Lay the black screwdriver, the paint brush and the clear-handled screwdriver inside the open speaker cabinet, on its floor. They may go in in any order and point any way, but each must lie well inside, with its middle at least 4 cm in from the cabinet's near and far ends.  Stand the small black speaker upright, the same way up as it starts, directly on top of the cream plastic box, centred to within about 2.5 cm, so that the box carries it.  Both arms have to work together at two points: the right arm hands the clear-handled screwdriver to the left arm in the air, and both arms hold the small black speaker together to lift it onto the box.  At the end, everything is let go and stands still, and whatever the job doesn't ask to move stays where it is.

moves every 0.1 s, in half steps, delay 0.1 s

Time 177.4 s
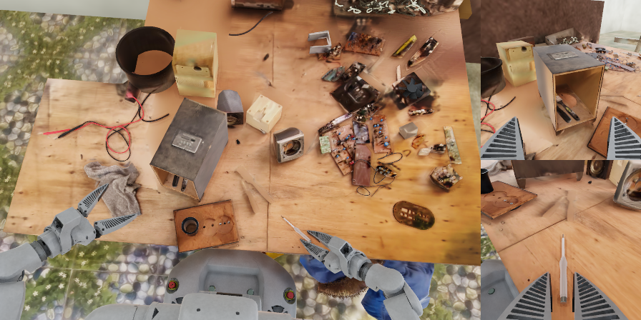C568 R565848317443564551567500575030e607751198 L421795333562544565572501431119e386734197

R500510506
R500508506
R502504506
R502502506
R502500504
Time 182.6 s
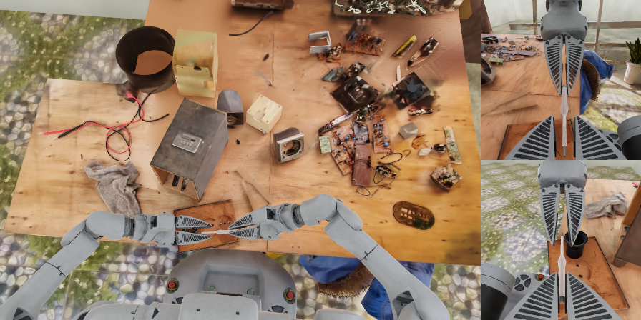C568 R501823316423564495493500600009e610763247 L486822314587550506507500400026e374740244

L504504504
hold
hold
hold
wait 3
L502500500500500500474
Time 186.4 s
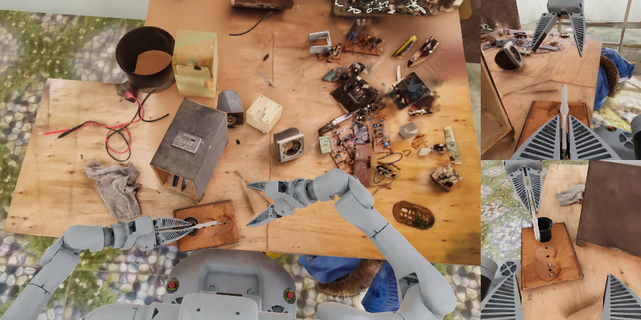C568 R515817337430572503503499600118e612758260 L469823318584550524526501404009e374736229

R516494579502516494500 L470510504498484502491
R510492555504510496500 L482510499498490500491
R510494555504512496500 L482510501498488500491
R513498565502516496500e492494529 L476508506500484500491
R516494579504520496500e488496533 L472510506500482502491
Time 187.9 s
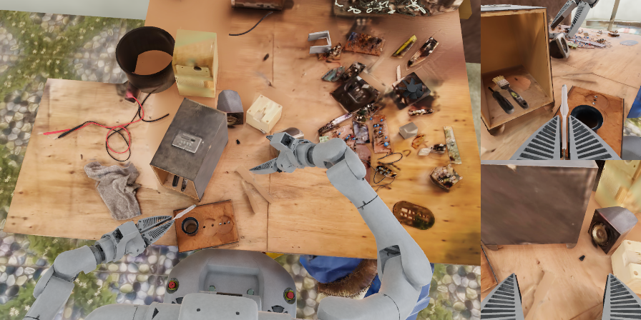C568 R525814381443575533544495590118e600761277 L454826325570550551559501419009e379736211

R515490567502524502500 L481508515500484500491
R513490573502526504500 L483508515500482500491
R513488573502526504500 L487510519498482500491
R513488573502528504500 L490512525498480500491
R511488567502526504500 L492510525500482500491
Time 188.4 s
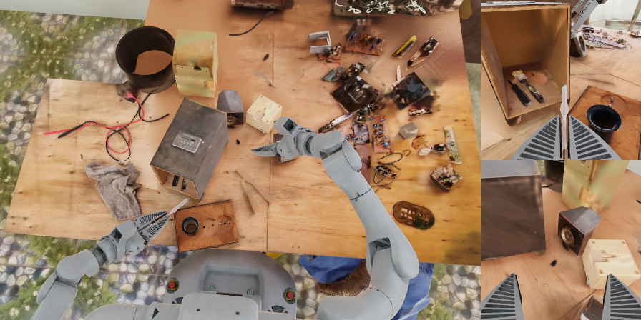C568 R530813398451574546563494577118e593764282 L449828330561550561570501429009e381738208

R509494566500526506500 L503508536500484500491
R509496572500530506500 L511510545500482500491
R506498562500526506500 L513508543500484500491e516538505
R500504560500526504500 L521506547500488500491
R503510570498530504500 L530508554500490502491
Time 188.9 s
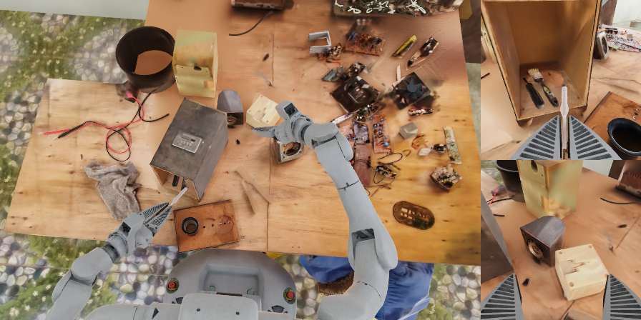C568 R533813414461572557580496560118e580766289 L452830339552550569580500440009e384745209

R494508557498524504500 L525504546502492502491
R492510557500524502500 L527502546502494502491
R495516567500530502500 L536506550
R488514553498524502500 L531500544502496500491
R482518551498524500500e434478529 L529500546
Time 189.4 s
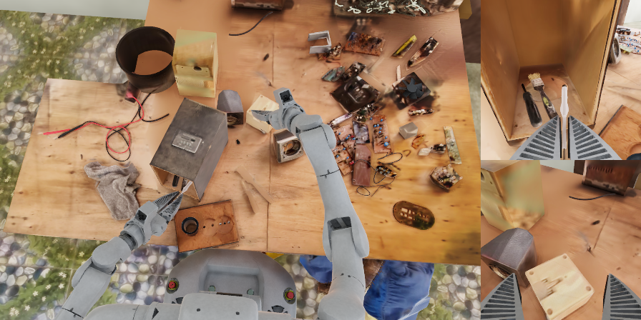C568 R533817428474572564592498540118e563764296 L460832350549550572583500444009e386754216

R490518561500530498500e426470531 L536506548500496502491
R484514549500524500500 L527504544
R477512540500510502500 L516504533
R487512537 L512508521
R492510535502502500500 L507512516
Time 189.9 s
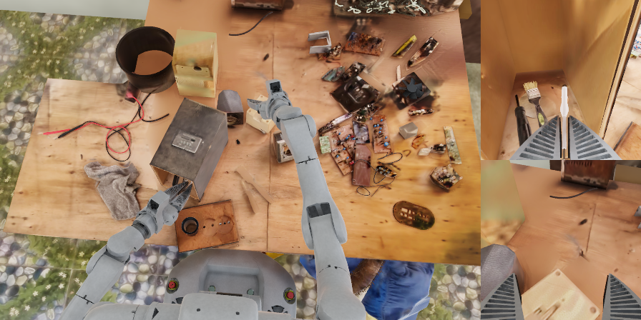C568 R531822439485573567597497525118e551758302 L466833358547550572584500445009e388760223

R494508529 L505510514
R494508523 L503510512
R495504518500502500500 L503508510
R495502516 L502506506
R495500514 L502506506
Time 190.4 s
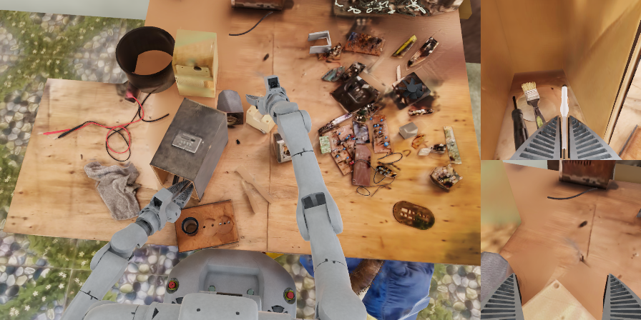C568 R530824444486573567597497523118e547752306 L468835360547550573584500445009e389763226

R497502512 L502508504
R495502512 L502508506
R497502512 L502506506
R497500510 L500504504
R496498506 L500504502
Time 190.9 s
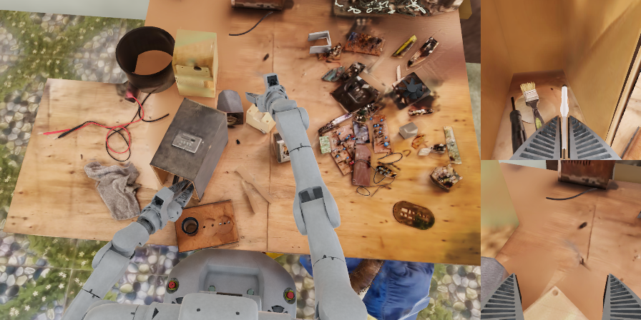C568 R530825447486573567597497523118e545748308 L468835361547550573584500445009e390763227

R496498502 L500506500
L498506500
L498504500
hold
hold
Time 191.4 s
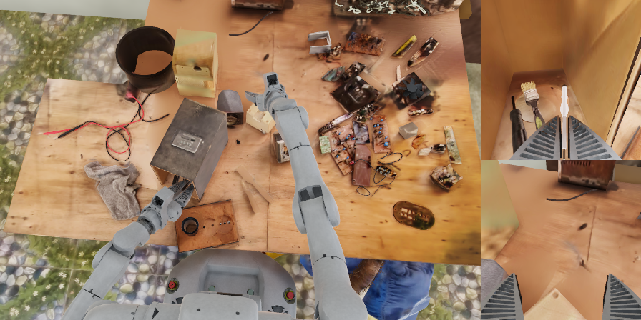C568 R530825447486573567597497523118e545747308 L468836361547550573584500445009e390763227

hold
hold
hold
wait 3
L500502500500500500514
L500500500500500500513
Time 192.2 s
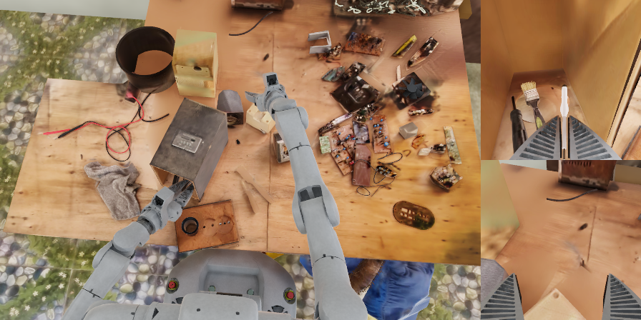C568 R530825447486572567597497523118e545747308 L468836361547550573584501445010e390764227

L502498500500500500512
hold
hold
hold
hold
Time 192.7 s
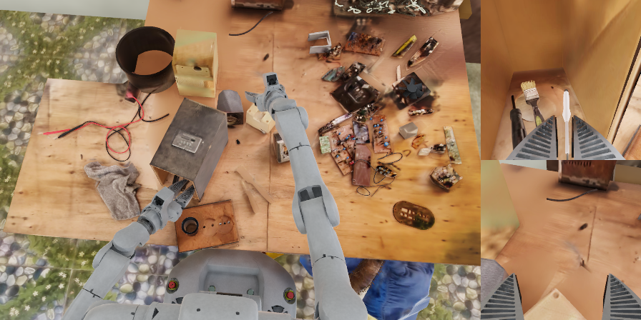C568 R530825447486572567597497523118e545747308 L468836361547551573584501445020e389763226

L489478485
L478458468
L472462446498508498500
L473474432498516498500
L478482443498514500500
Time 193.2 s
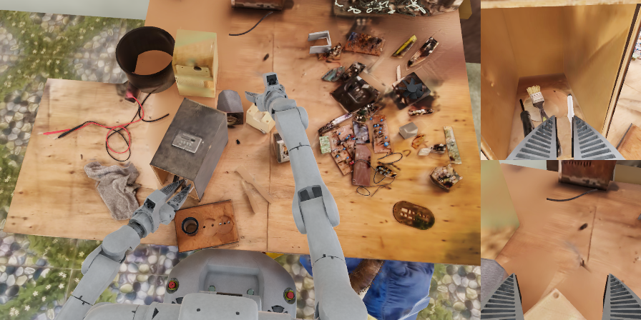C568 R530825447486572567597497523118e545747308 L462828354550550571581502442020e386756220

L482476445502514500500
L480462445506516498500
L482472451504514498500
L493462464512510499500
L500440474522508498500
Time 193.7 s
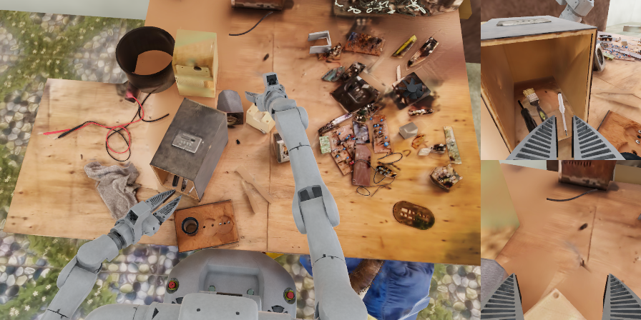C568 R530825447486572567597497523118e545747308 L458819344558546568574505433020e383745211

L502440478522508498500
L503438484520508501500
L503430490520508503500
R500500502 L507424491520508503500
L505454492512504503500
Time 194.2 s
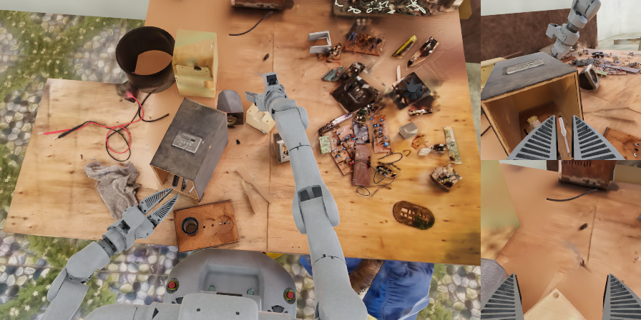C568 R529825447486573567597497523118e545747308 L458802341562533571570519431020e384740205

L508454499512504505500
R500496502 L509440509515504507500
L511426513519506509500
L509454507510504505500
L514464523509502507500
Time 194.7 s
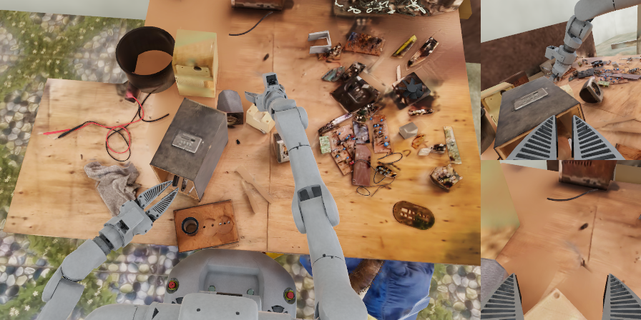C568 R529825447486573567597497523118e544747309 L460789343563528573566530431020e383738204

L517460543511502511500e490514529
L520450553515506515500
L521456563513504515500
L523468569511504517500
L525472570511504517500
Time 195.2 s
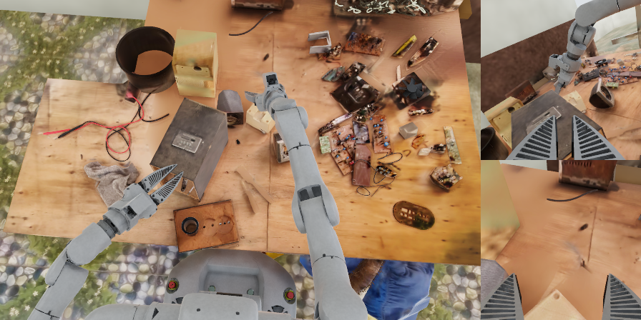C568 R529825448486572568597497523118e544746309 L465781356561529574560543433020e380740214

L515480545507504512500
L515482547505504514500
L518486559505504518500
L523480572506504522500
L514484549505502514500
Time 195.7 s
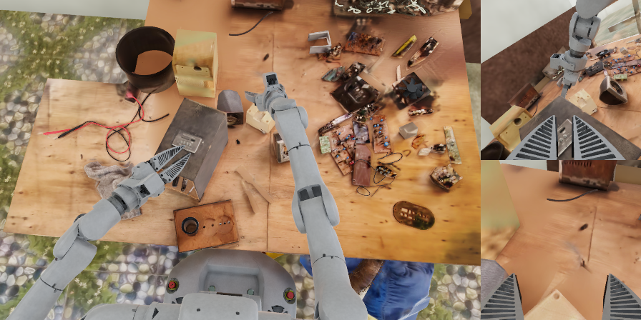C568 R529825447486572567597497523118e544746309 L469778369559534573551554434020e375739232

L512482551503502516500
L516490561501504520500
L518480577504504524500
L510478553503502516500
L508474558503502518500
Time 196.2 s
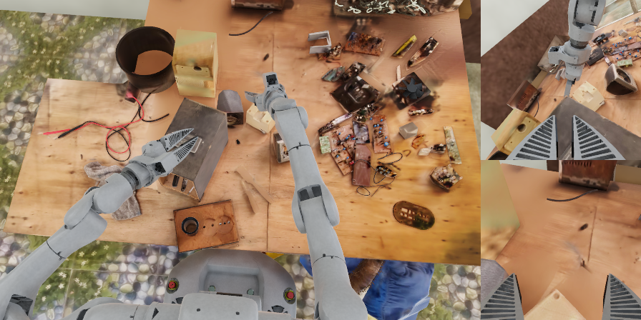C568 R529825447486572567597497523118e544746309 L473776382555541572541562433020e373733255

R500500502 L517488563500504524500e511472597
L510468585504504528500e520482611
L511456595506504528500
L511458599506504528500
L513458593506504524500
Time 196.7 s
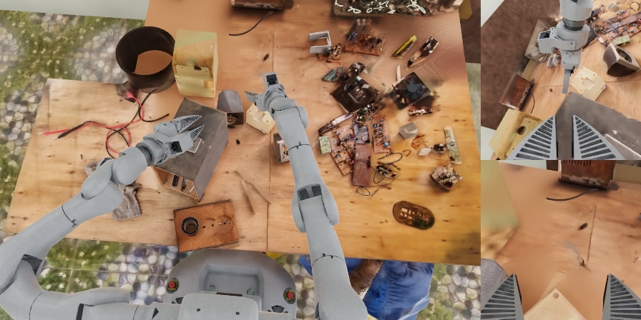C568 R530825448486573567597497523118e544746309 L477782396547557567523566428020e377729278

L516462587504504522500
L518486579500506526500
L517488569500506522500
L517492569497506520500
L519512569496508524500
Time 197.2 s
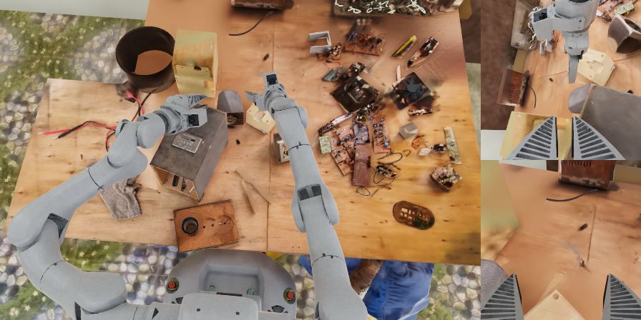C568 R530825448486573567597497523118e544746309 L480784412537568563505567425020e389726300

L520506559498508522500
L520506557497508520500
L518522561494508525500
L518520555495508520500
L522518553501510518500
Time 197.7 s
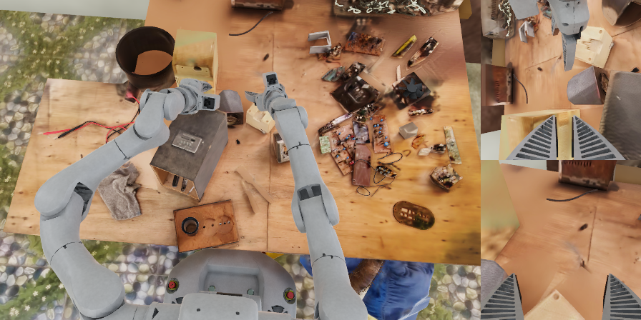C568 R529825448486573567597497523118e544746309 L483791426525578558486562423020e404721315

L518534553503510518500
L520542555501512518500
L515524537501508510500
L515524535503506508500
L511540543503506508500
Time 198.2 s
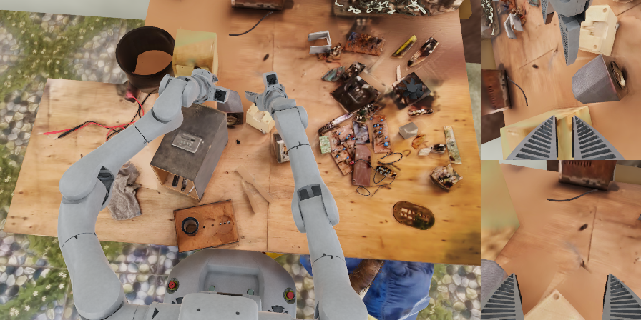C568 R529825448486573567597497523118e544746309 L486799437519579558473561425020e418719323

L515548545501506510500
L512532531500504506500
L514524525500504504500
L510526525
L510524523500502502500
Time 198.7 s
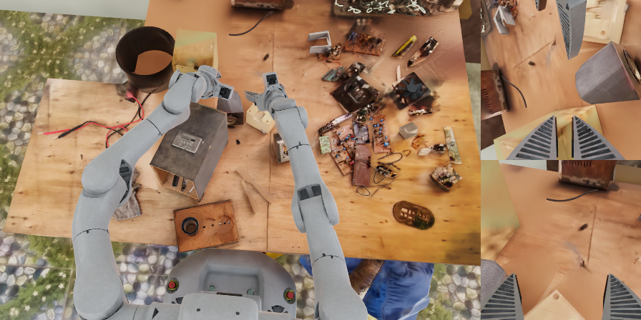C568 R529825448486573567597497523118e544746309 L488808446517580557468560426020e429720326

R500500502 L509520517
L507518514500502502500
L507514512
L507510510502502502500
L505508508
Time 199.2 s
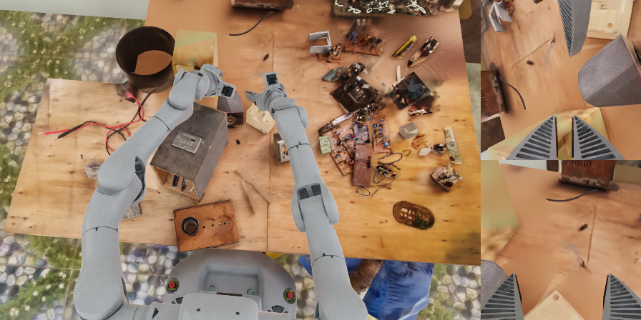C568 R530825448486573567597497523118e544745309 L489812450516580558466560427020e437719327

L502510506
L502512506
L504510506
L504506504498502502500
L502504502
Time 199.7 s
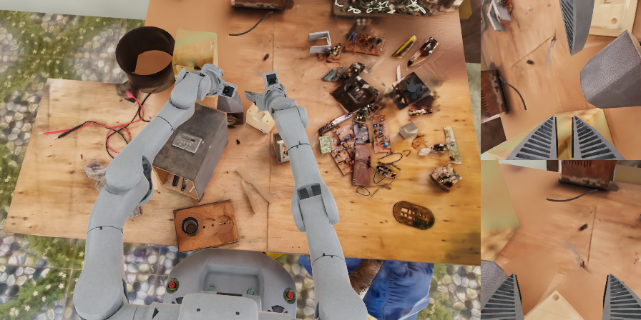C568 R530825448486573567597497523118e544745309 L489814452516580558465559427020e442719327

L504500500
Le492506499
hold
L503510492
L502508494
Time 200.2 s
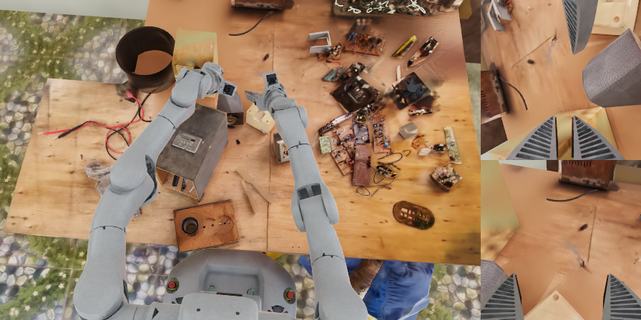C568 R530825448486573567597497523118e544745309 L489813452515580558465560428020e443719327

L500504496
L500504498
L500504498
L500504498
hold
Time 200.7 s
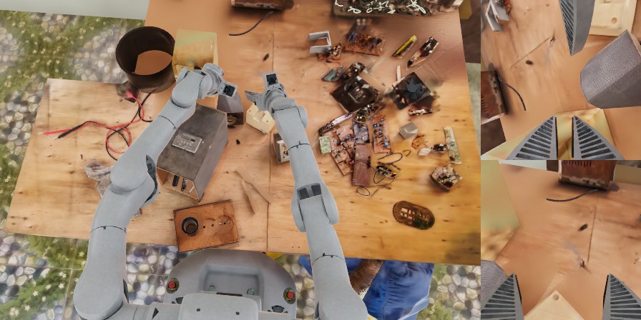C568 R530825448486573567597497523118e544745309 L490814452515580558465559427020e444719327

hold
hold
L500502498500500498540
L500502498500500498540
L498502498500500500540
L498502500500500500540
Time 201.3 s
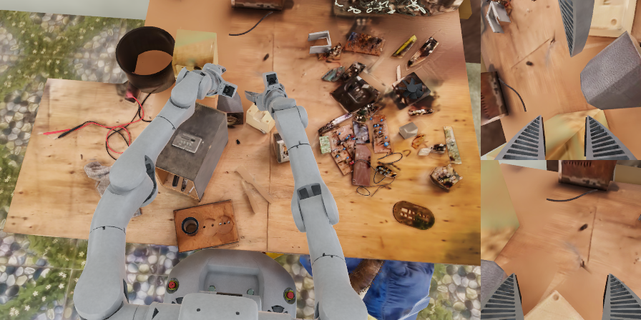C568 R530825448486573567597497523118e544745309 L490814452516580558465559428066e443719327

L498502500500500500540
L498502500500500500536
L500502498500500500521
L500502498500500500509
hold
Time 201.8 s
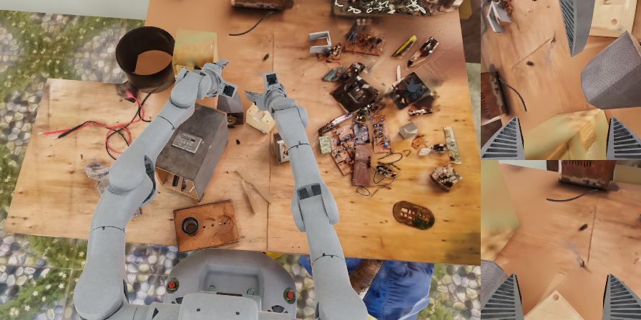C568 R530825448486573567597497523118e544746309 L490814452517580558465560428118e442720327

hold
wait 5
R498506496502502500500 L500508498
R495512492 L500516496
R497520486 L500522496
R501520486 L498522494
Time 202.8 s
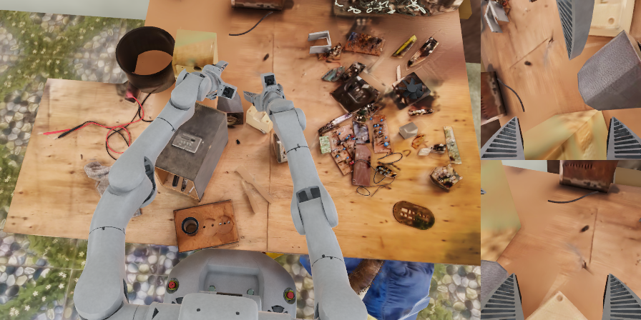C568 R528826447486572569597496523118e544748307 L490816451516580558465560428118e442721327

R503518488 L498522494
R503520488498504502500 L498522494
R501520488 L498522494
R497518488 L498522494
R493512490 L502516496
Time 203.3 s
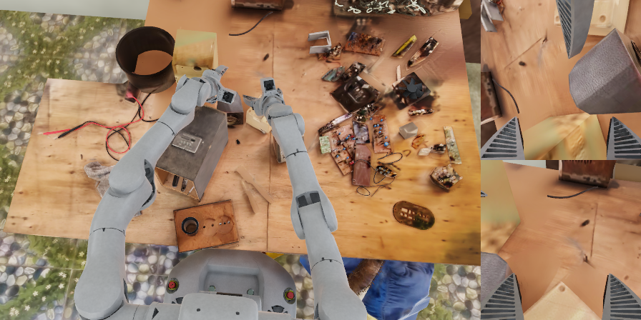C568 R528829445487572569597496522118e544751306 L489821450516580558465560428118e442723327

R493508492 L506510496
R492506495 L508506495
R490506495 L510504495
R492504495 L508504497
R494504494 L506502500
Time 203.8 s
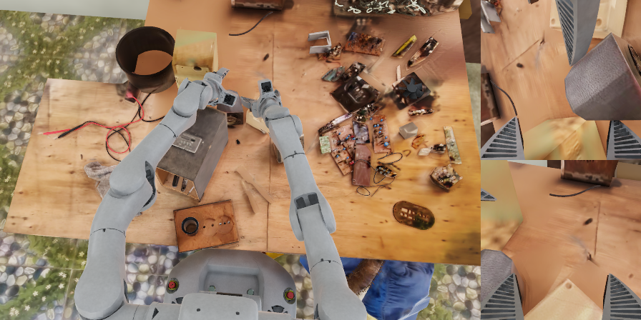C568 R526830445487572569598496522118e543752305 L490823449516580558465560428118e442724326

R494504494 L508502499
R492504497 L510500499
R490504497 L512498501
R488504495 L512498501
R486500495 L516494499e498500500
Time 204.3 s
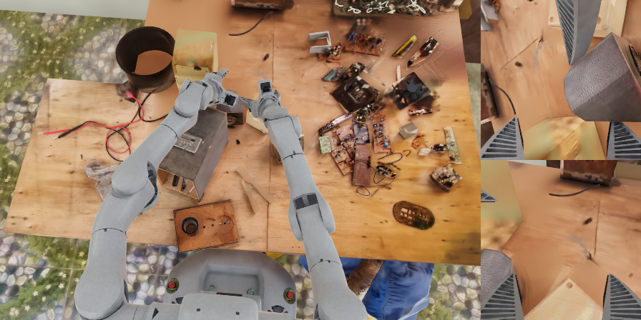C568 R526830444488572569598496521118e543752305 L490824449515580558465559427118e443724326

R482498495 L520490499e496500500
R480496495 L524490496
R476492496 L528488496
R476484496 L530478498502504496500
R472476496 L532470498502504496500
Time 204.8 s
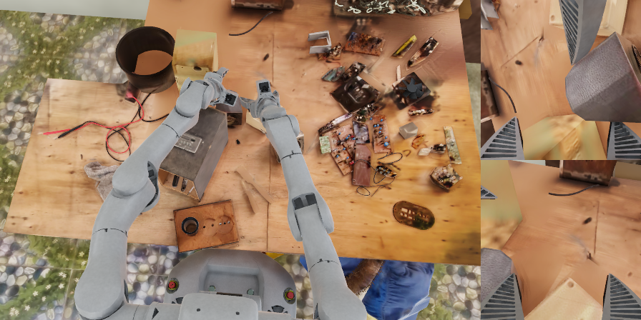C568 R526829444490572568598495520118e542752305 L490822449514580558465559427119e442724326

R472464498500498506500 L530458498500504496500
R472452498500498506500 L530446498500506496500
R472436498500498506500 L530428500502506494500
R472430496501498508500 L528420498502504494500
R470424498501496508500 L528416500502504496500
